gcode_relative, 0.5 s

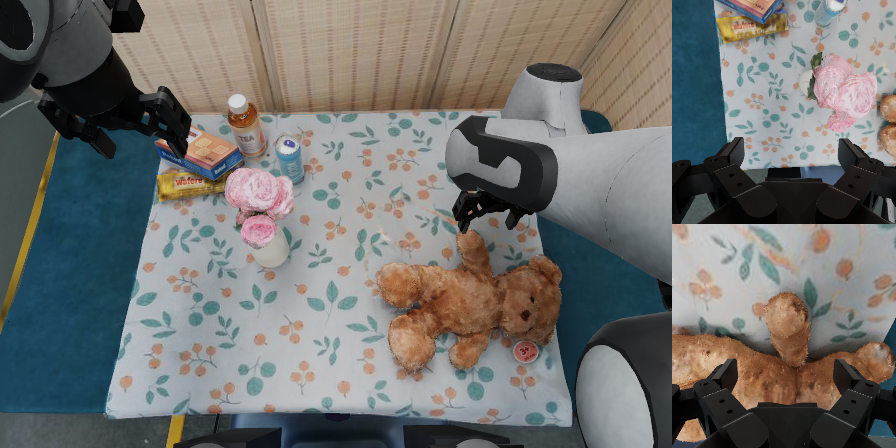R 448 -290 140, -27 1 -96, 8 -100 -4, 85. L 434 235 447, -3 -3 -100, -4 -100 3, 85. Camera 142 -10 880, 40 1 -92, -1 -100 -2

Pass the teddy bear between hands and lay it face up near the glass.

T1 G91 G1 X-3.3 Y-0.5 Z-11.0 A-1.2 B-1.3 C2.9 S85.0
T2 G91 G1 X0.5 Y-1.2 Z6.4 A1.5 B1.6 C1.4 S84.8
